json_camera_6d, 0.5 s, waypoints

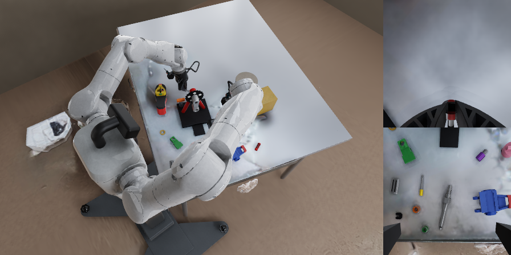R 128 7 998, -17 37 91, 95 -20 25, 89. L -38 -227 1477, 16 52 84, 14 -85 50, 17. Camera 1199, 0 -51 -86
{"right": {"position": [0.128, 0.007, 0.998], "rotation": [-0.276, -0.906, 0.320, 0.947, -0.199, 0.254], "gripper": 0.089}, "left": {"position": [-0.038, -0.227, 1.477], "rotation": [-0.977, -0.041, 0.211, 0.144, -0.851, 0.505], "gripper": 0.017}}

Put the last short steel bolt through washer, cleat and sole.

{"right": {"position": [0.129, 0.008, 0.999], "rotation": [-0.278, -0.908, 0.314, 0.945, -0.201, 0.257], "gripper": 0.089}, "left": {"position": [-0.035, -0.220, 1.472], "rotation": [-0.957, -0.131, 0.259, 0.247, -0.836, 0.490], "gripper": 0.000}}
